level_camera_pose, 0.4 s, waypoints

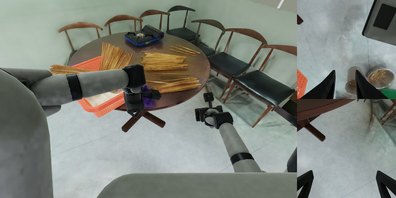R 326 631 523, 11 67 73, 98 -18 2, 89. L -53 499 403, 1 100 0, 28 0 -96, 28. Base. Camera 661, 1 71 70, 100 -1 0
R582658381511567573598482502089 L487625351501600500528500404028 B500500500

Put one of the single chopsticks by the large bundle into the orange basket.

L487625351501600500528500404027 B517492498
